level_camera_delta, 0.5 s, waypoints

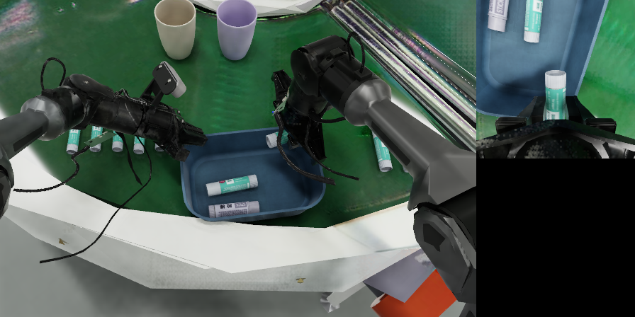R 122 624 386, -2 99 14, -38 -14 92, 22. L -36 663 398, 78 61 12, -40 33 86, 3. Camera 730, 5 88 47, 100 -6 0

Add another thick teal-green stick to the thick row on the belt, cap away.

R587499518499419487495 L500500500500500500497
